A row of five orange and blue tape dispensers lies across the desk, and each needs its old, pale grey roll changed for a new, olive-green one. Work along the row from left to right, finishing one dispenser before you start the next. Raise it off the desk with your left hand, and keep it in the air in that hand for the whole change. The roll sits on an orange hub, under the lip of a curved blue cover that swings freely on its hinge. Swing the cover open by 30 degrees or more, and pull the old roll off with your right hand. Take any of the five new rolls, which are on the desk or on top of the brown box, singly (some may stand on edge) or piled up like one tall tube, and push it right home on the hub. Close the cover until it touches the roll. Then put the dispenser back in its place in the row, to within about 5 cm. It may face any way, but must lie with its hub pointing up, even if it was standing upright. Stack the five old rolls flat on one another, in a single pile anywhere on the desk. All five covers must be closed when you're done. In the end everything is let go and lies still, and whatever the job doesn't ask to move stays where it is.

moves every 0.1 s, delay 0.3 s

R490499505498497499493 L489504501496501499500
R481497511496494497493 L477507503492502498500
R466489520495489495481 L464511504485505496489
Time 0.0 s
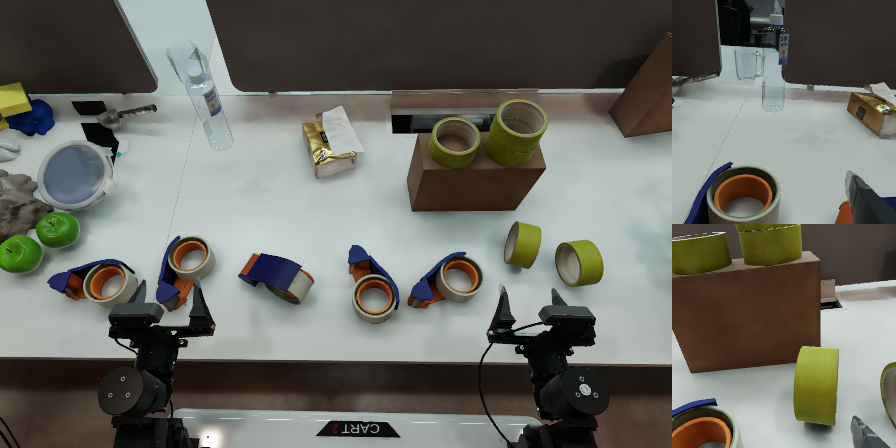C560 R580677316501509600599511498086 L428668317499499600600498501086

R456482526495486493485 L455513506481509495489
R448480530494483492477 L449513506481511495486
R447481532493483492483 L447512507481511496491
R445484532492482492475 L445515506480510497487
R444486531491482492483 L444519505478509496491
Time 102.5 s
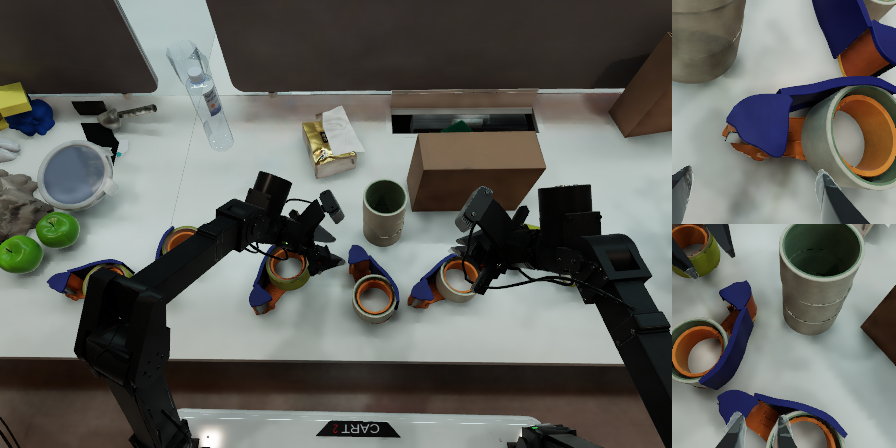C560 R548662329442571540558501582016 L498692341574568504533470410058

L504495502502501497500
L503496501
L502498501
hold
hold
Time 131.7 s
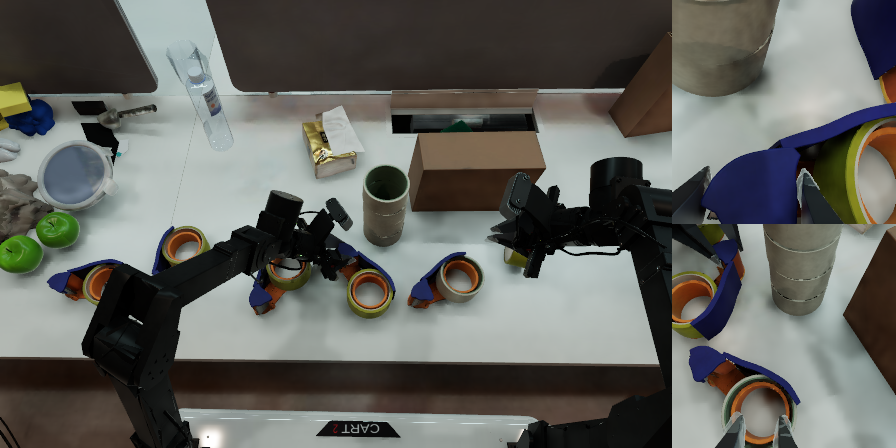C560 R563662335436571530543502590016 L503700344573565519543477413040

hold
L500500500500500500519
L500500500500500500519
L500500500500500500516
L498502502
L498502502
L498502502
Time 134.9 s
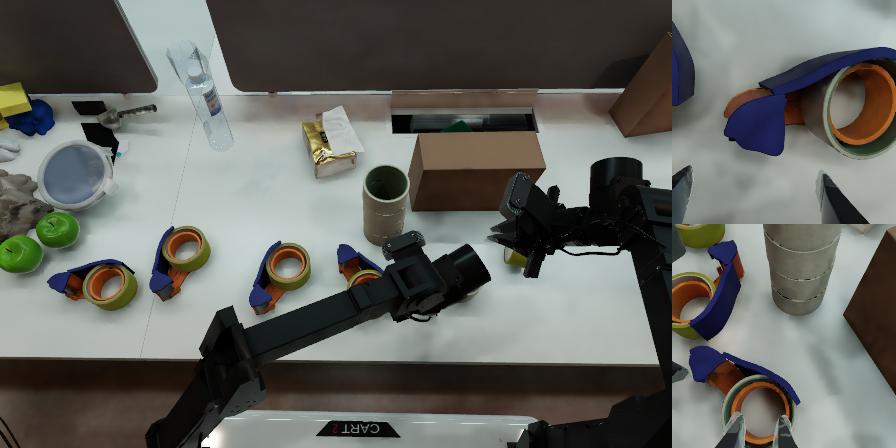C560 R563662335436571530543502590016 L538688319515592536592474530058

L496502501
L496502501
L497502501
hold
hold
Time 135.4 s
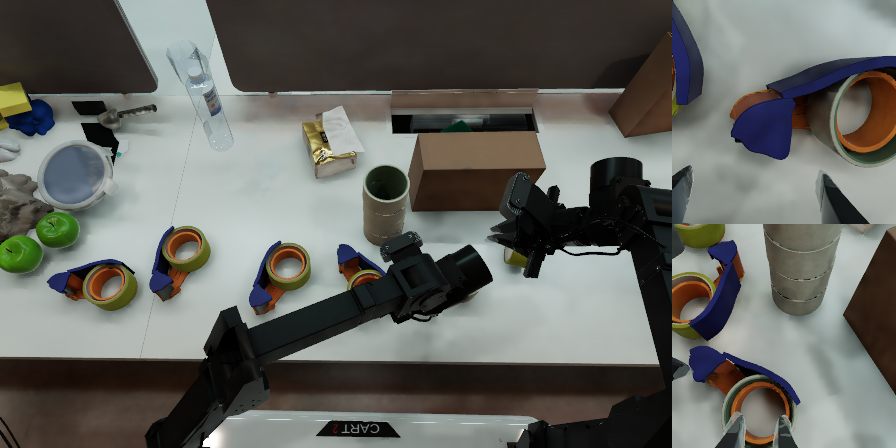C560 R563662335436571530543502590016 L537688319512592536591475533058

hold
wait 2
L503511503
L506522506501500499500
L506526508
L505523509
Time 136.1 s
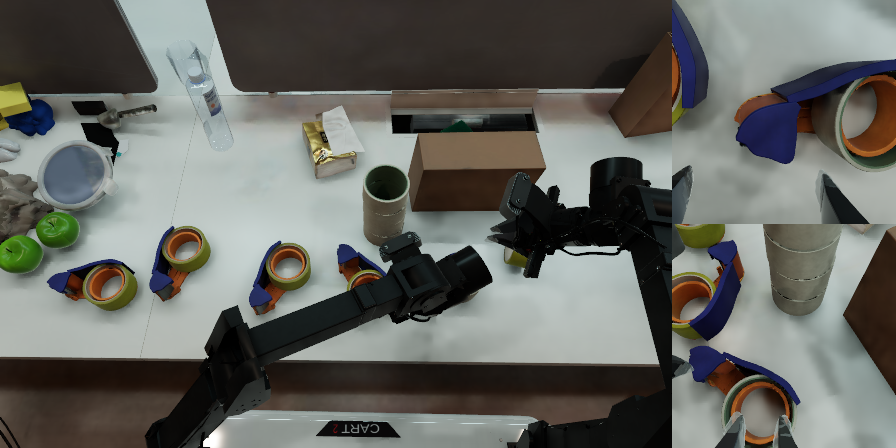C560 R563662335436571530543502590016 L536689319511592537591476533058

L505518509
L504518509
L502511505
L501504502
L502500500501501499460
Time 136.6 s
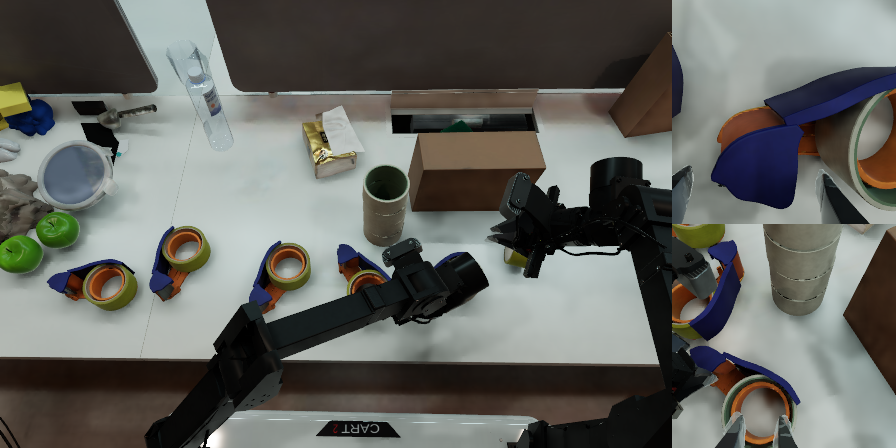C560 R563662335436571530543502590016 L538699322511592537591475534058

L501500500500501499460
L501499500500500499460
L501499500500500499460
L500499500500500499460
L500499500500500499460
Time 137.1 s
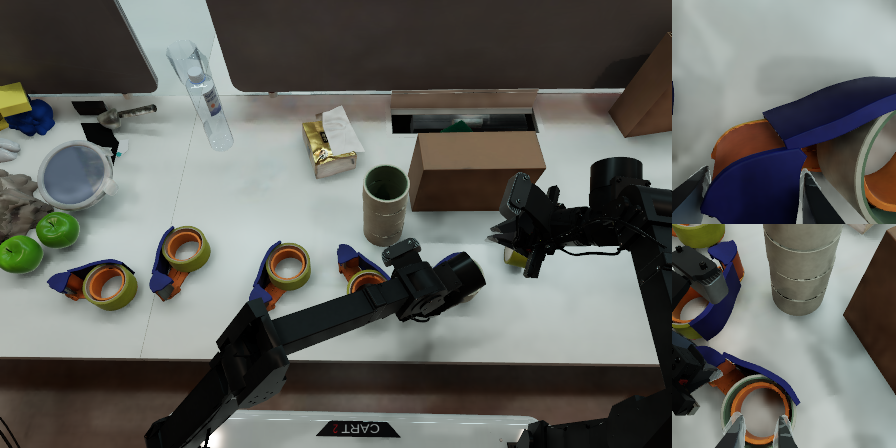C560 R563662335436571530543502590016 L538702323511592538591475534041

L501491500
L501482500
L500477498496500497490
L500478495491499495490
L499471489481499490490
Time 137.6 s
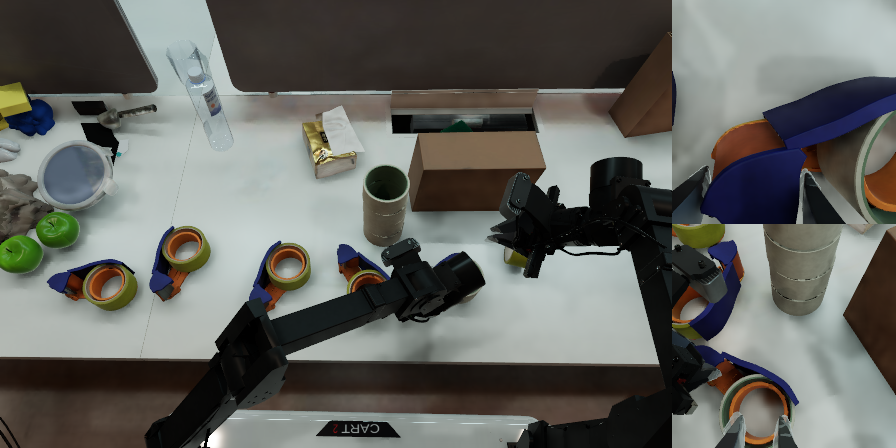C560 R563662335436571530543502590016 L538701323511592537591475534041

L500463485475498486490
L499458482471497483490
L500457478469497482490
L502462477473498484490
L504467477478498486490
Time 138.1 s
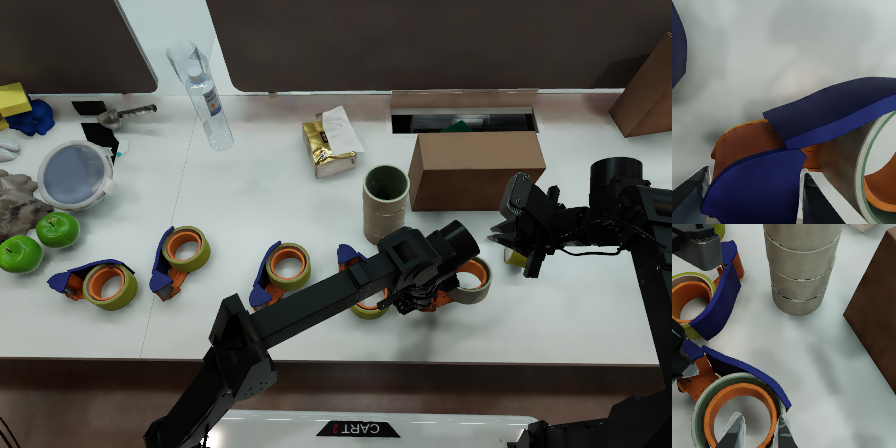C560 R563662335436571530543502590016 L538687319526596510586473544041

L505478482487498490490
L506484488493499492490
L504490493500500495490
L502492494504502497490
L493493497513507501490
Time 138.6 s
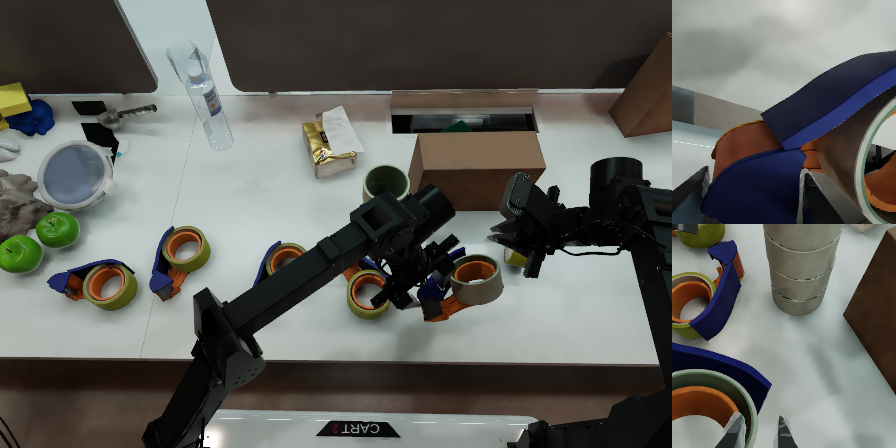C560 R563662335436571530543502590016 L538676312541590485579473555041

L484495500521512505490
R490503494500495500500 L476496505527516508490
R479507489500490500500 L473497508529518509490
R463512480499482500500 L473498510529519510490
R453514475500476500500 L474498511528519510490
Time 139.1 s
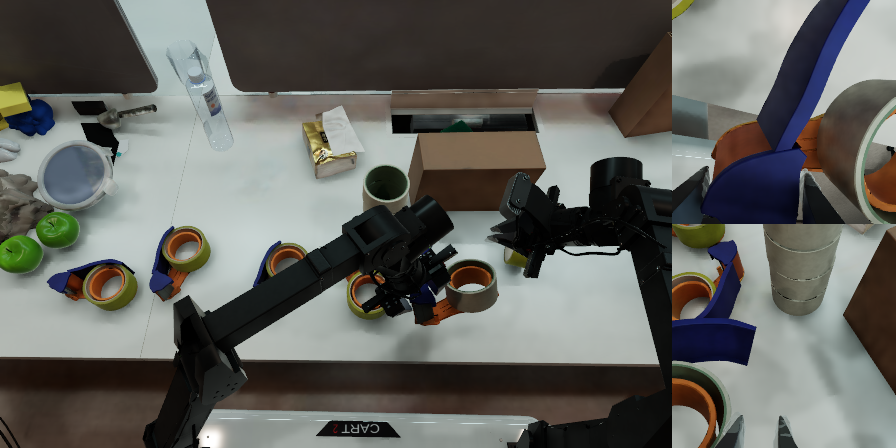C560 R563662334436571529543502590016 L533675310536593497585469542041

R459512477500479500500 L481497510522515507490
R470511483500484500500 L488496509517510505490
R486507492500492500500 L497495506510505501490
R495504497 L501495504505502500490
L502495503503501499490
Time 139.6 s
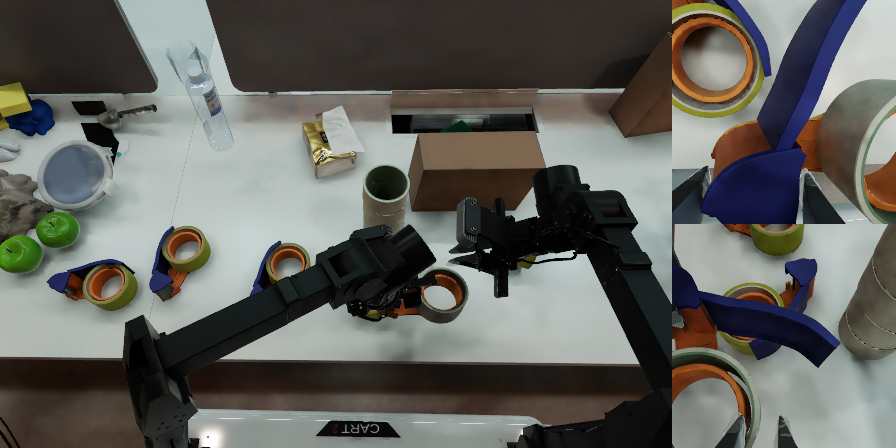C560 R545667325430571508513502599016 L519676313522594526597476504041

L502495503
L502495503
L502496502
L502496502
L502497501
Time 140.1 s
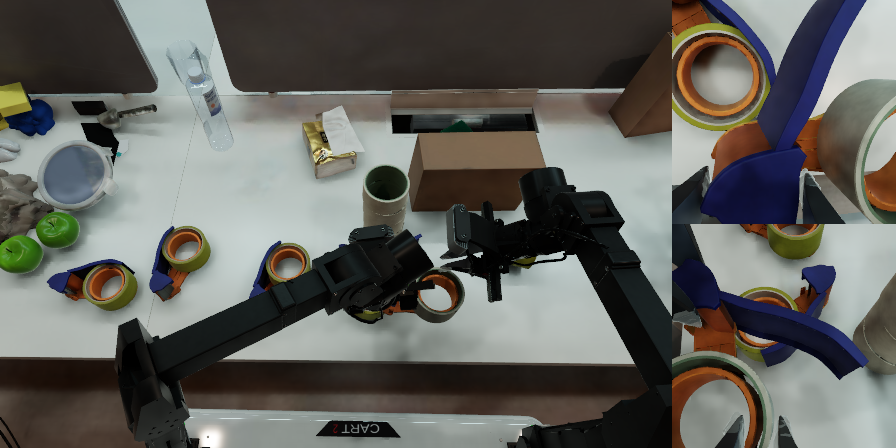C560 R543668324430571506510502599016 L519676313522593528597477501041

hold
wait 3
R498504502501500500500
R495508504503499501500
R496511504
R497511502
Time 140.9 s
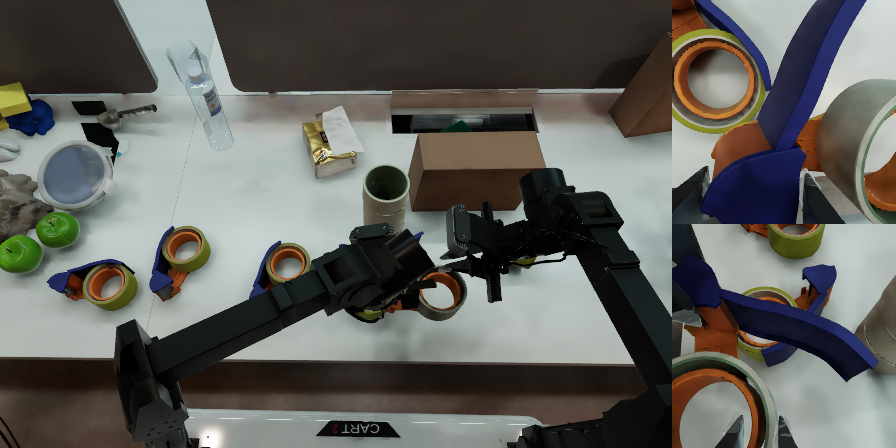C560 R543669324430571506510501600016 L520675314523593530597476501041

R499510501
R499510501
R499506501
R500502501
R501502501500500499484
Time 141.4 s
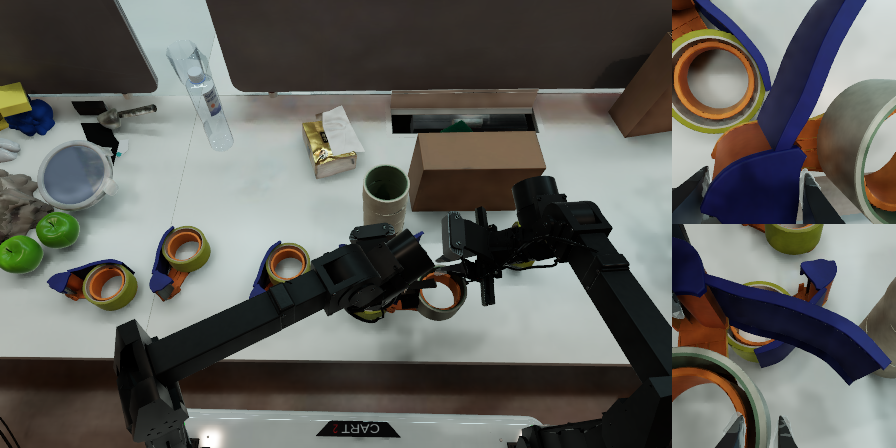C560 R542674325429570507509499600016 L520675314523593530597476501041

R501502500499500499485
R502503501500501498493
R502503501500501497493
R502503501500501497493
R503494501
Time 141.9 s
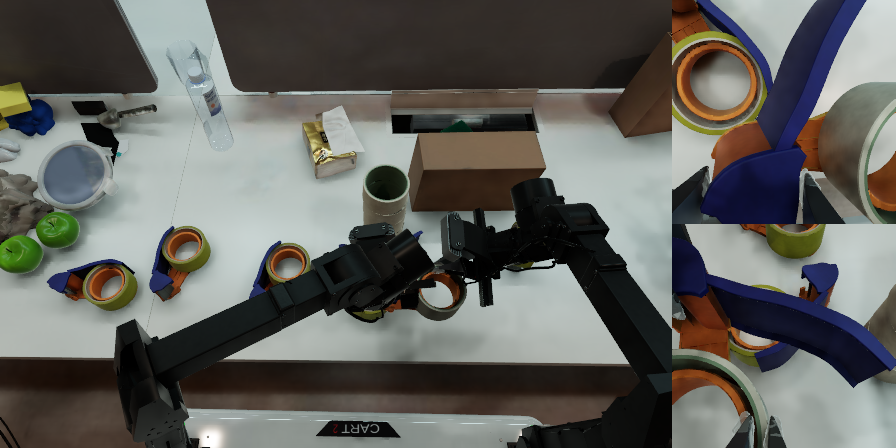C560 R541674325428569506509500600008 L519675314522593530597477501041

R503485501
R501476499
R498472498 L497502499
R498472498 L496502499
R498473498499502502493 L497502499
